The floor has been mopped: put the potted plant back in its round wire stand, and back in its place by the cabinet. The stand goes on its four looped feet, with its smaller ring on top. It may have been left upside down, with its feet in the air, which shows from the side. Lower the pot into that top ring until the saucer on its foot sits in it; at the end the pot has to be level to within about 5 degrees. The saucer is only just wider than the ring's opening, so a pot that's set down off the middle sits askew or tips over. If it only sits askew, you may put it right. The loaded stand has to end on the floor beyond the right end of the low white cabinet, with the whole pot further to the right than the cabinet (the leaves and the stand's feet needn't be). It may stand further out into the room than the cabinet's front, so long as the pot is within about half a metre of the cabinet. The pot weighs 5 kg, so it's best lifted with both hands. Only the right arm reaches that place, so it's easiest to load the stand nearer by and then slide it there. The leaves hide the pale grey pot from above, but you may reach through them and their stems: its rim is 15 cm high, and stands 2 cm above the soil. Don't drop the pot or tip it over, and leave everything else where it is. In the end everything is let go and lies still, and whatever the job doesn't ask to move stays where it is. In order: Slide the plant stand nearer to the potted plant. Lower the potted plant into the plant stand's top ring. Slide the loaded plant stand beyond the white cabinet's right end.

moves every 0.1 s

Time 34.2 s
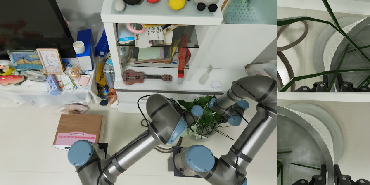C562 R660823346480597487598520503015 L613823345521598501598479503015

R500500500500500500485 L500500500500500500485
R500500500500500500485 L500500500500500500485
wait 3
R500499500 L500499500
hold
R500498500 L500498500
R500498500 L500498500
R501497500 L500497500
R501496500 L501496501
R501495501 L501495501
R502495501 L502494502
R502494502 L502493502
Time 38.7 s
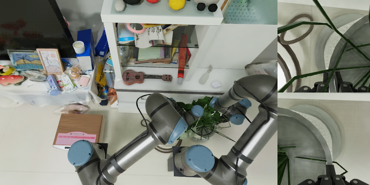C562 R659816345479597486598521502000 L610821342518598499598482503014

R501503501 L509506504
L511509504
L512508505
L509510504
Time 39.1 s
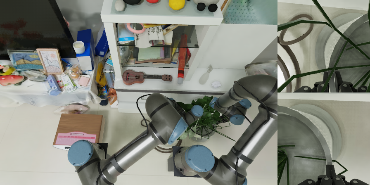C562 R659817346479597487598521502000 L610821342518598498598483503013

L509507503
L514513505
L511512503
L505513500
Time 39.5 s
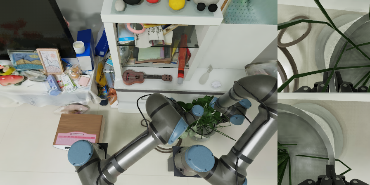C562 R659817346479597487598521502000 L611821343518598499598482504013

L505511499
L511513501
L510514500
L514513501
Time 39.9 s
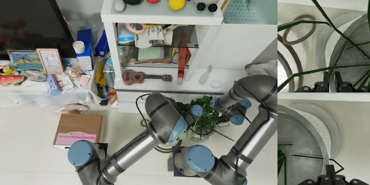C562 R659817346479597487598521502000 L609821343517598499598483504013

L515514501
L513512500
L515512501501501497490
L518513502502501497490
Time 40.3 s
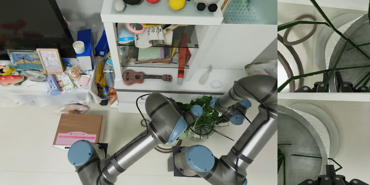C562 R659817346479597487598521502000 L608821343516599498599484504014

L516510501501501497490
L520512503501501497490
L526513504502502496490
L522509501502502496490
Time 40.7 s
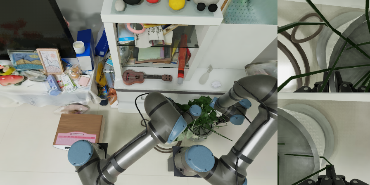C562 R659817346479597487598521502000 L605821342515599498599485505014

L531513504502502495490
L527511503502502495490
L533518505503502496487
L531515503503502496488
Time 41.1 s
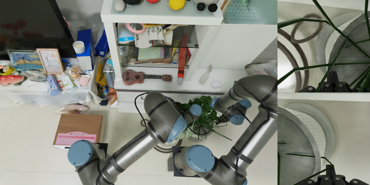C562 R659817346479597487598521502000 L609821343518598499598482504002

L528516502502502496500
L495502496
hold
hold
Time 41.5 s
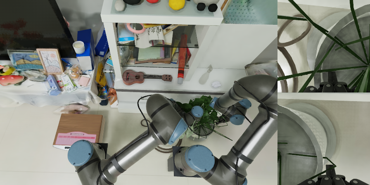C562 R659817346479597487598521502000 L612824343519598499598481503000

hold
hold
R500500500500500500530 L501500500500500499530
R500500500500500500530 L501500500500500500530
R500500500500500500529 L501500500500500500529
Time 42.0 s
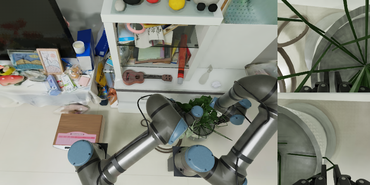C562 R659817346479597487598521502020 L613823343520598499598480503018

R500500500500500500516 L498502499500500501518
L497503499500500501506
L497503499
L497503499
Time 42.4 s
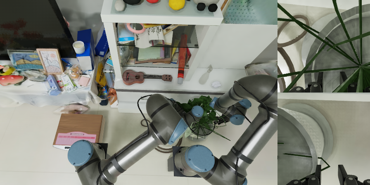C562 R659817346479597487598521502030 L613823343520598500598480503030

L497503499
L497503499
L497503499
L497503499
L497503499
L497503499
L497503499
L497503499
L497503499
L497503499
L497503499
L497503499
L497503499
L497503499
L497503499
L497503499
L497503499
L497503499
R497500501 L498497499
R495500501 L498491499
R495500501 L498491499
R495499501 L499489500
R494499501500500499500 L500487500501500499500
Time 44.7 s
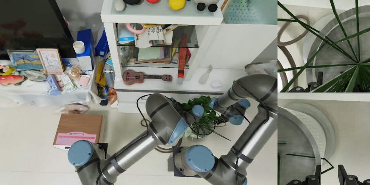C562 R657817346479597486598521502030 L612819343519598499598481503030

R494499501 L500488500
R495499501 L500489500
R494499502 L499488500
R495499502 L499489500
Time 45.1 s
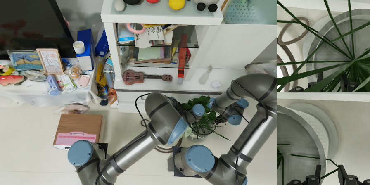C562 R655817346480597486598521502030 L612815343520598500598480503030

R495499502 L493494501
R494499501 L488499503
R495499501 L489499502
R495501501 L490500503
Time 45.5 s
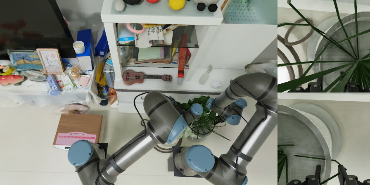C562 R653817346480597486598521502030 L609814344520598500598480503030

R496503502 L489501502
R496503501 L489501502
R497505500 L491501502
R498505499 L491503502
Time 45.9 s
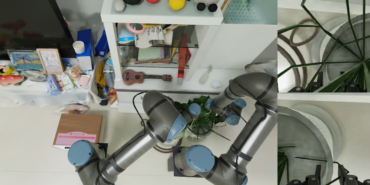C562 R652818346480597487598520503030 L605814344520598500598480503030

R498506500 L490503503
R499506500 L494506501
R499506500 L498507501
R499506500 L499510500
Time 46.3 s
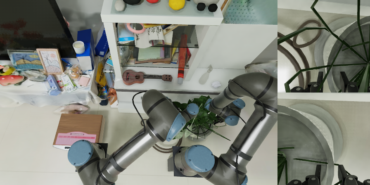C562 R652820346480597486598520503030 L603816345520598500598480503030

R500504501 L499510500
R500504501 L499510500
R500504501 L500509500
R499504500 L500509499
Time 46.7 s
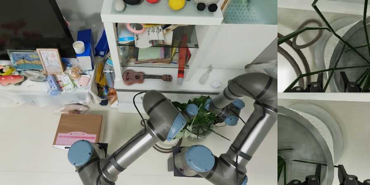C562 R652821346480597486598520503030 L603819345520598500598480503030

R499504500 L500508499
R500503500 L500507499
R500503500 L500507499
R500502500 L501506499
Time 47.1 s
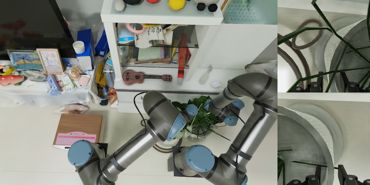C562 R651822346480597487598520503030 L603820345520598500598480503030

R499503500 L501506499
R500503500 L500506499
R499503500 L499506499
L500506499
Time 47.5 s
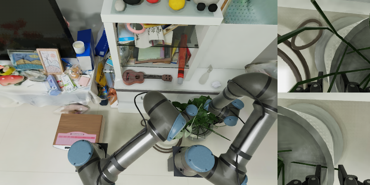C562 R651822346480597487598520503030 L603821345520598500598480503030

R500502500 L500505499
R500502500 L500505499
R500502500 L500505499
R500502500 L500506498
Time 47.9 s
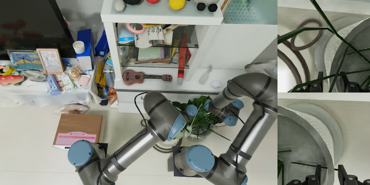C562 R651823346480597486598520503030 L604822345520598500598480503030

R500502500 L500506499
R500502500 L500505498
R500502500 L500505499
R500502500 L500505499
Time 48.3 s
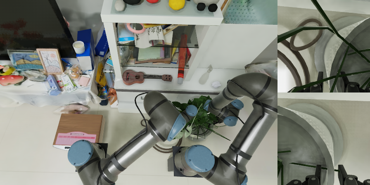C562 R651823346480597486598520503030 L604823345520598500598480503030

L500505499
L500504499
L500503499
L500503499
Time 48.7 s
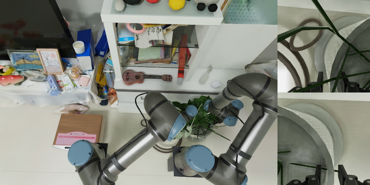C562 R651823346480597486598520502030 L604824345520598500598480503030

L499502499
hold
hold
hold
R500500500500500499489 L500499499500500500489
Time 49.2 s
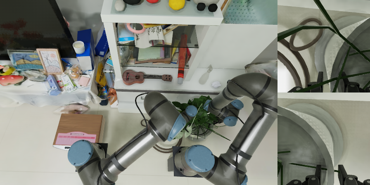C562 R651823346480597487598520502030 L604824345520598500598480503030

R500500500500500499489 L501499499500500500489
R499500500500500499489 L502498499500500500489
L502498500
L501498500
